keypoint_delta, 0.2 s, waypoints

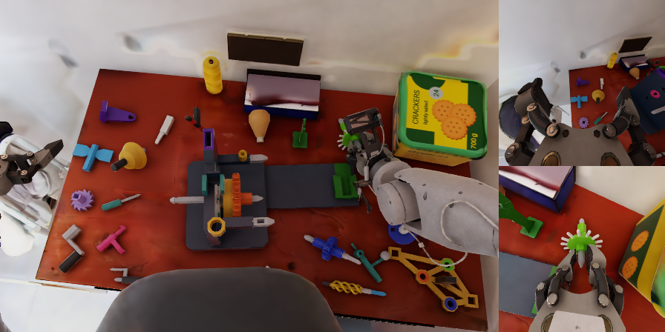R 254 809 378, -16 64 75, 95 -10 29, 18. L -372 558 284, 24 27 93, 97 3 -26, 121. Camera 852, 0 93 37, 100 0 0

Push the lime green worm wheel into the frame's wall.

R500482500516498504481502494
